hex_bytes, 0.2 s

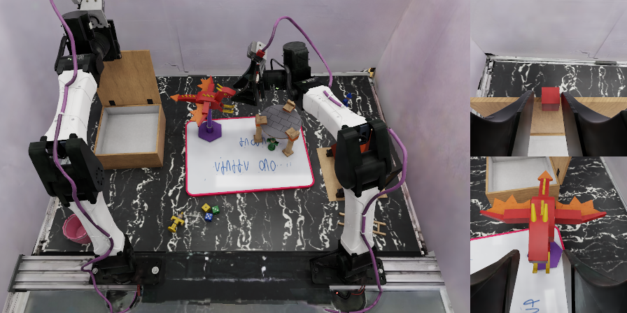R 7 692 633, -97 19 13, 13 -1 99, 47. L -354 616 737, -6 35 94, 100 -1 6, 32. Camera 930, 1 86 51, 100 -1 0

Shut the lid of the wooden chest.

8008008008008008007AB8157FF80180280E804B91
